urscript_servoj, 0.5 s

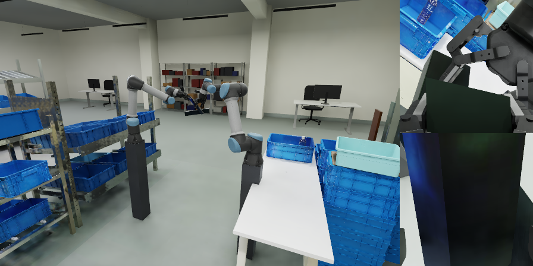R joints -135 -65 67 -108 -75 -26, 378 62 484, 1 37 -93, 96 -26 -10, 85. L joints -223 -83 113 -184 -133 -20, 412 169 559, 2 -95 -31, -79 -20 58, 45. Camera -1595 -878 863, 87 41 -29, 42 -91 0
servoj([-2.3486, -1.1264, 1.1610, -1.8849, -1.3129, -0.4616]) # right
rq_move(1) # right
servoj([-3.8889, -1.4545, 1.9662, -3.2055, -2.3234, -0.3408]) # left
rq_move(119) # left

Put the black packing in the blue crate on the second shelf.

servoj([-2.4334, -1.2788, 1.1623, -1.7097, -1.2912, -0.5464]) # right
rq_move(0) # right
servoj([-3.8616, -1.6706, 1.9900, -2.7478, -2.1976, -0.2271]) # left
rq_move(239) # left
